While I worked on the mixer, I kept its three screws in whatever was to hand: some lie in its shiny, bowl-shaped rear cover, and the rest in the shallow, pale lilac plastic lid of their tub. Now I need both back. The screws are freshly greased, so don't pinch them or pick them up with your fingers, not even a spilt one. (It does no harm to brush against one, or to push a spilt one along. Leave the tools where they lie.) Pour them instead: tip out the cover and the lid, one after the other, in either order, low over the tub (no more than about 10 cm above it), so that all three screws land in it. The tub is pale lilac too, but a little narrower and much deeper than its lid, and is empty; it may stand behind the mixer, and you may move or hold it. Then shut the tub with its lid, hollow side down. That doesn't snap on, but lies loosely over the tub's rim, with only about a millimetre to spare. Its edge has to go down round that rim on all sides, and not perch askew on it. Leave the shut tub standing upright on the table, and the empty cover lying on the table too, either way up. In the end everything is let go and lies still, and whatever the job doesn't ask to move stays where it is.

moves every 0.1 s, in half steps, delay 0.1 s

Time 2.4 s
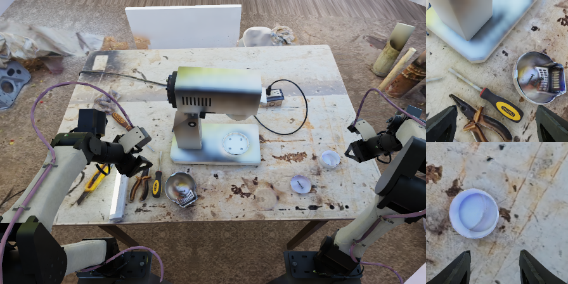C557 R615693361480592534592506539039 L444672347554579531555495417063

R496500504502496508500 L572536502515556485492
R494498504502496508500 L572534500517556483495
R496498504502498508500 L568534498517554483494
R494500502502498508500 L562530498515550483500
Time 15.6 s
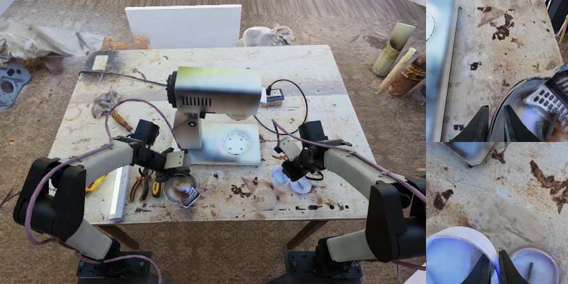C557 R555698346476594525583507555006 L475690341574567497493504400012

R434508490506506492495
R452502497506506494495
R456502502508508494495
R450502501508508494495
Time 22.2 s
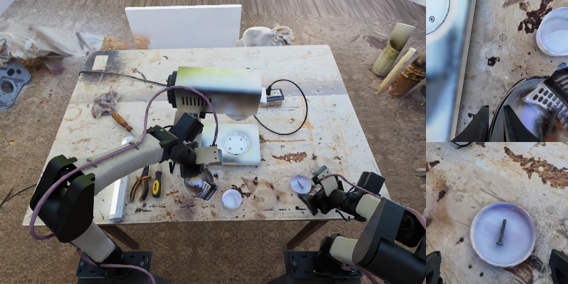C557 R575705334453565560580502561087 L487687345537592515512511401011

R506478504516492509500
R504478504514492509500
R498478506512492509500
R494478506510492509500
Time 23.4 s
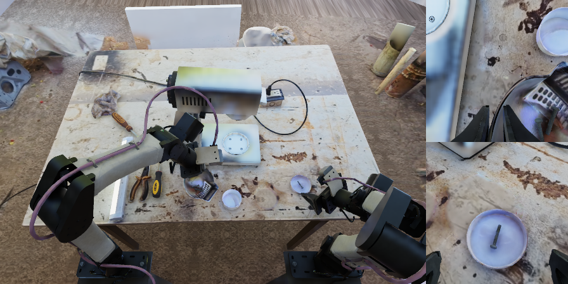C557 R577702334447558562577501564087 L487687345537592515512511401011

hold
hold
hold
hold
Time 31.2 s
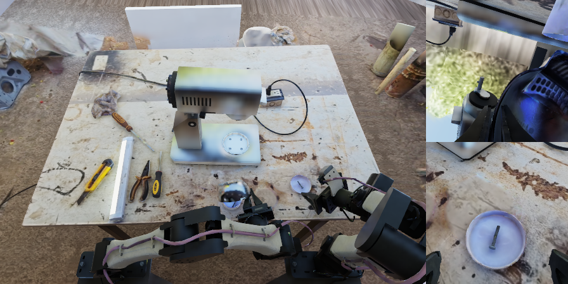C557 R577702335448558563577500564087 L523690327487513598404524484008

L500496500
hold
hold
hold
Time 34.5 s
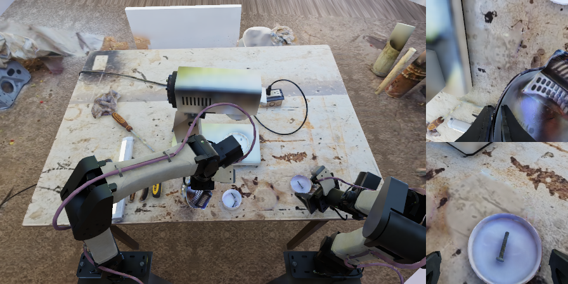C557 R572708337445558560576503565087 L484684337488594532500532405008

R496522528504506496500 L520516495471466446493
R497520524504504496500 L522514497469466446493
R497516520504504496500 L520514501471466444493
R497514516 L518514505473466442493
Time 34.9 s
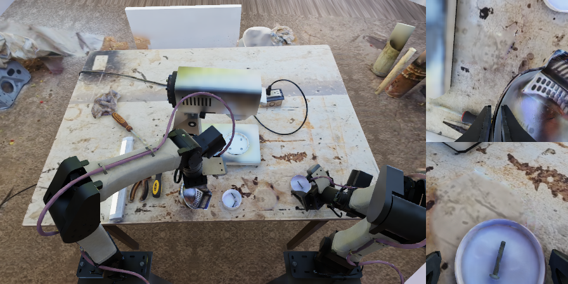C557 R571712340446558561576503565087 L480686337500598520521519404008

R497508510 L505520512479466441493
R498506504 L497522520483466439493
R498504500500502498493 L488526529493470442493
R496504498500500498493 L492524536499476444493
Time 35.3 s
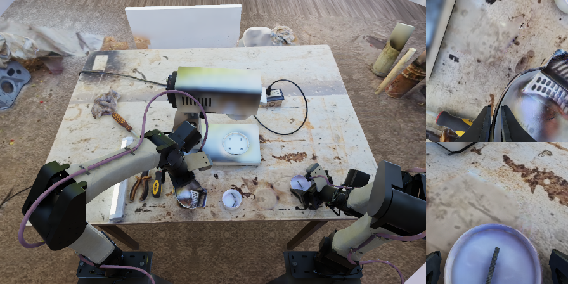C557 R571712342447557563577501564086 L471690338514598512542505409008

R496506496 L502518538505482448493
R496506496498500500484 L512508541507488452493
R496504498498500500484 L520502541510494457493
R496504498498500500491 L524498537510496461493
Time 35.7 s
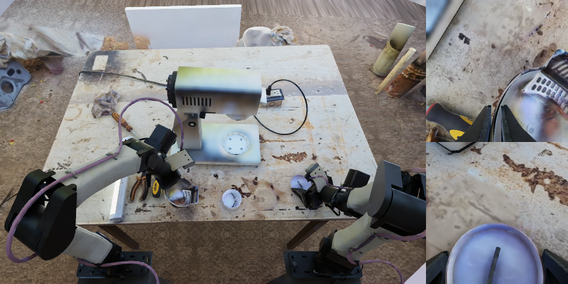C557 R571712342448557563577501564073 L462696340525596515554499416008

R498504498498500500493 L526496532510498465493
R498504498498500500493 L526494530508500466493
R500504498498500500493 L530490528508502468493
R500504498 L529490526508502470493
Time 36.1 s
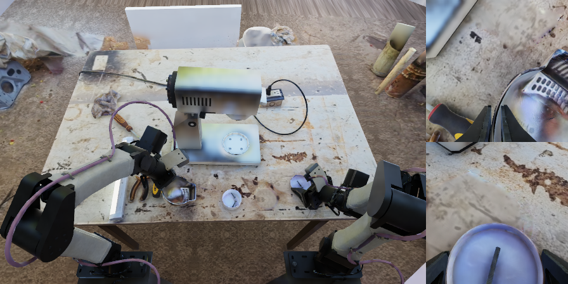C557 R571712342448557563577500564072 L460698342530594518557497418008

R500504498 L529492524508502470493
R500504498 L525492523508500470493
R500504498 L525492525508500472493
R500504496 L531488524507502474493
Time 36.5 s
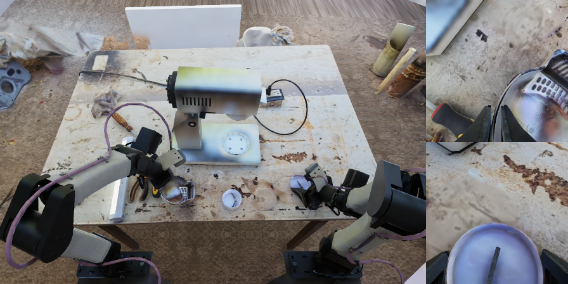C557 R571712342447557563577500564072 L458699343533592520559496419008

R500502498 L537486522505504474493
R500504498 L539484520505504474493
R500504498 L537486518505504476493
R500502498 L537486518505504476493
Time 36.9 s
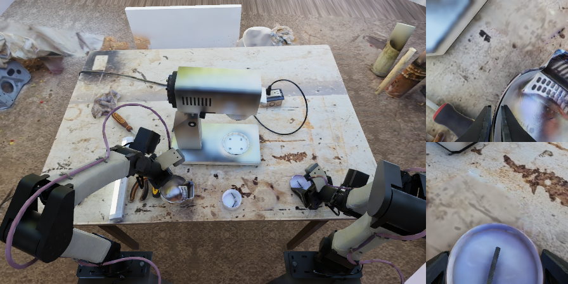C557 R571712342447557563577500564072 L457699344534592521559496419008

R500502498 L535486518505504476493
R500502498 L533488516503504478493
R500504498 L527492512501504482493
R500502498 L520496505499502488493
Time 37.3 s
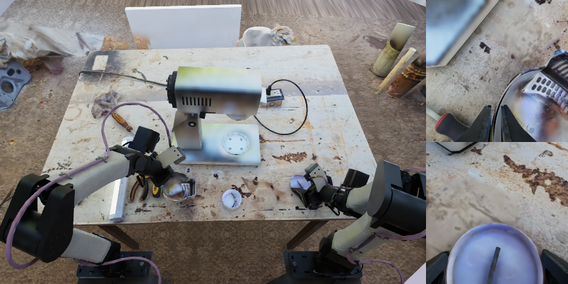C557 R571712342447557563577500564072 L460698345539589523558495419008

L514500503498502492493
R500502498 L506502500
R500502498
hold
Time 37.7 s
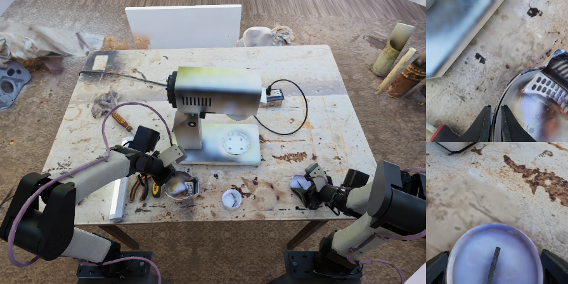C557 R571712342447557563577500564072 L462697346544587522556492418008

hold
hold
R492480508 L498510500
R483458517 L498518500
R463442520498506500490 L498526500
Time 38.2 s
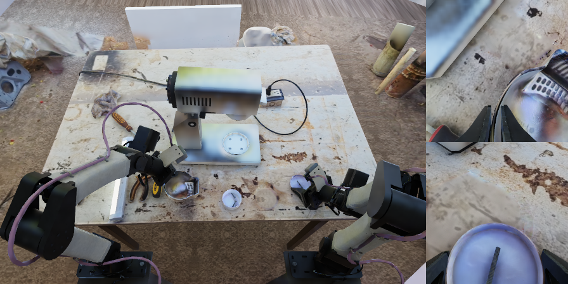C557 R570712342448559562577501564072 L462698346544587522557492418008

R453432523498514502490 L498530498
R441436519496524504490 L498528498
R434450506490532507490 L498524500
R444466501485534509490 L498518502
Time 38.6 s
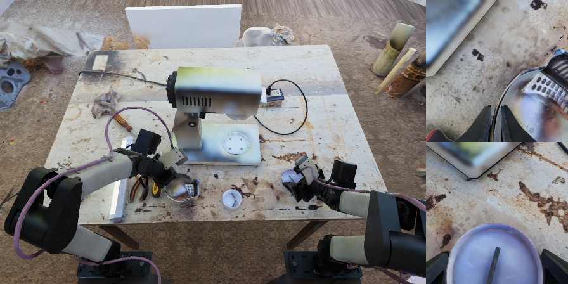C557 R560704344450562561577500564072 L462702346544587521557491418008

R448470501485540509490 L500514502
R448468505486544507490 L500510502
R447462509492540508490 L498510500
R447456513494544508490 L498508498500500502505
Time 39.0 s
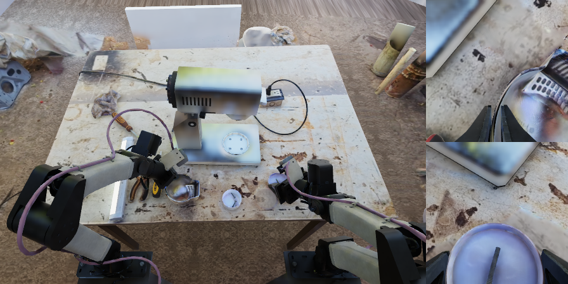C557 R548703339456569558583506556072 L462704346544587522557492418008

R445448519496548508490 L498508496
R449446521499544510490 L496506496
R447450513499548512490 L498504496500500502518
R448460501495552512490 L498504496500500502518
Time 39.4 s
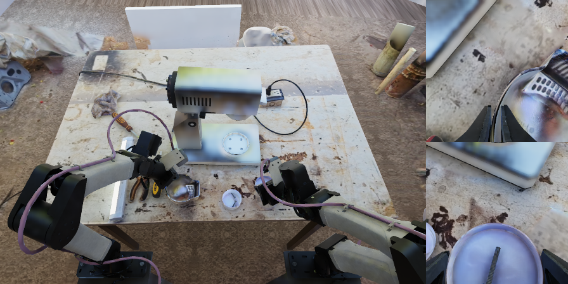C557 R537700337465574557590508544072 L462704346544587522557492418010

R456466502497542512490 L496506496500500502512
R454466497497544514490 L494506496500500504521
R452470491495548514490 L494506494498500504520
R452470493499538514490 L494506496498500504511
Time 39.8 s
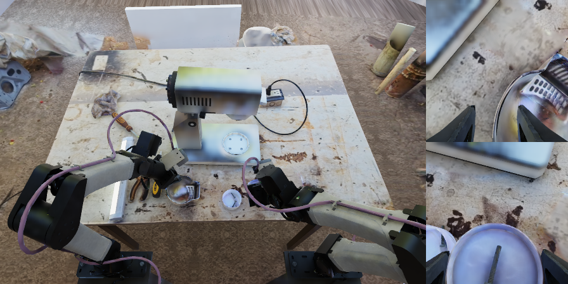C557 R530699332476579556596509528072 L463704346545587522557492418039

R446470491497540514490 L494496496
R447472487495546514490 L494486496
R448472491497536514490 L494486496
R443474485497538516490 L498460500
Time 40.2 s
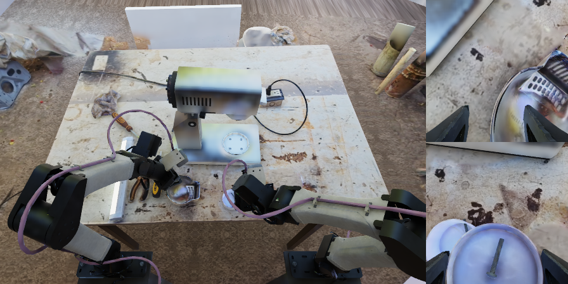C557 R521699327485583554599509515072 L462704345544587521557490418045

R445476479493542516490 L500434506
R449478485495536514490 L501434510506500500500
R443478481495536514490 L508432506502494496508
R451480481493538514490 L510446493496490494508
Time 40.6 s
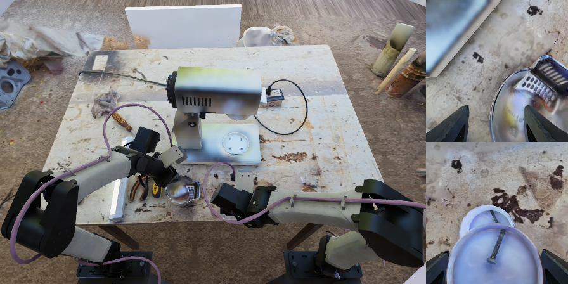C557 R513698322491585551600510501072 L462698346545587521557491418046

R457482486495532512490 L509456490494490494505
R463484490497526512490 L521456487493484486517
R474484495499524510490 L529458486491480481517
R476486497499518510490 L533462486491480479509
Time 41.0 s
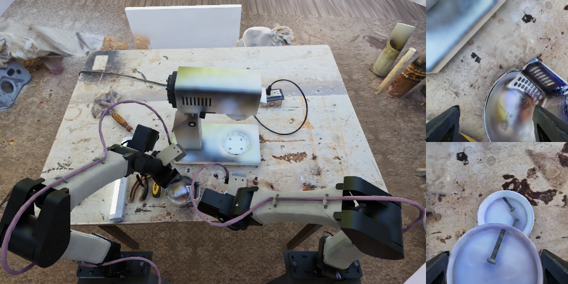C557 R507697318496587548599511488072 L463693344546586522562487423064

R478484503501514510490 L531468486491480479517
R484484507503510510490 L525476485491482481517
R483484509503506510490 L523480487493484482510
R483484509505504510490 L523480489495484484500
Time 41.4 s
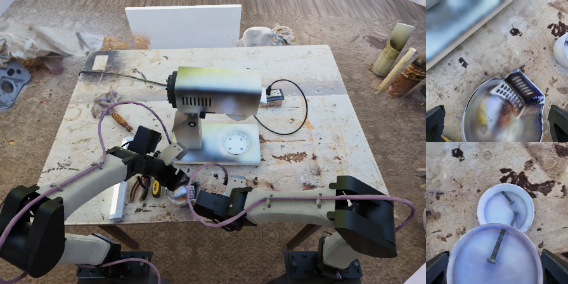C557 R506697317499588547598510483072 L467690342550584522567478429085

R481484509505504510490 L522480493497486484500
R481484511505504512490 L522478495497488484500
R481484509505504510490 L520478497497488484500
R485486509504502508490 L518480499499492488500
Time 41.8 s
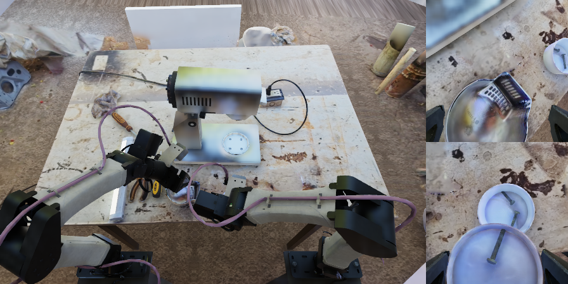C557 R506697317499588547598511482072 L469690340553582522571471435086

R490488507504502506490 L514482499501494490500
R494494504 L510484501502498494500
R498496502 L508486502504500494500
L508486502504500496500
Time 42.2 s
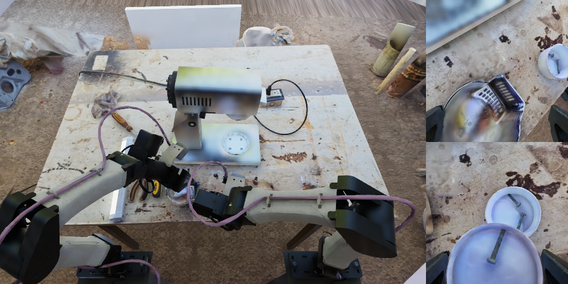C557 R504696318497587549597514481072 L470689339555581523572468438086

L508486502504500496500
L506488502
L504492502
L502494502
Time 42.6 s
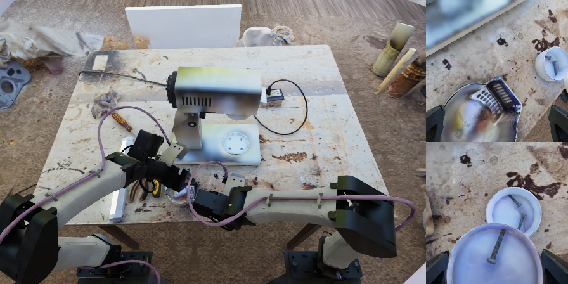C557 R504696318497587549597514481072 L471688339556580524572468438086

hold
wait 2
R498498500492500506490
R498500498483502509490
R492506496471502516490
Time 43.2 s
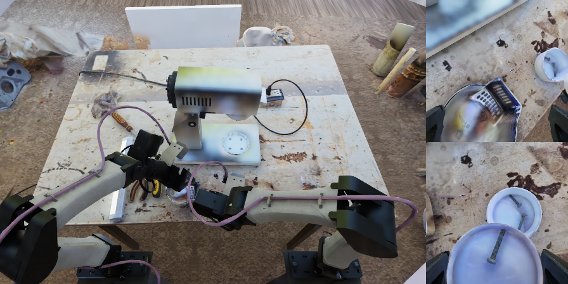C557 R504695318496587548597515481072 L471687340556579524572468438086

R488512493463504522490
R482516491456502528490
R479518487454500529490
R479518485452500531490
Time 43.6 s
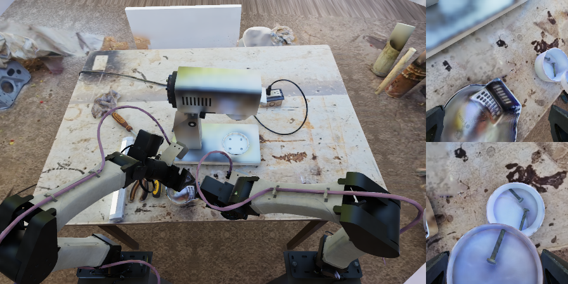C557 R504696320490593536594521473072 L471687340556579524572468438086

R481518481452498531490
R487514481452498529490
R493512480454500527490
R497510482458500526490
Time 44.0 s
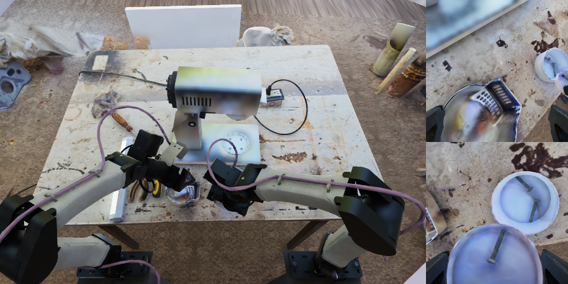C557 R503697321478596518589528464072 L471687340556579524572468438086

R495508482460500526490
R495508484463500524490
R495508486465500524490
R497508486467498524490
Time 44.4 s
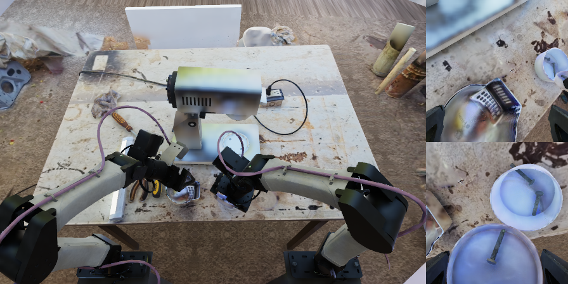C557 R503697322468595505584531455072 L471687340556579524572468438086

R497510486467498524490
R497514484467498522490
R497516482469498522490
R497518482469498522490
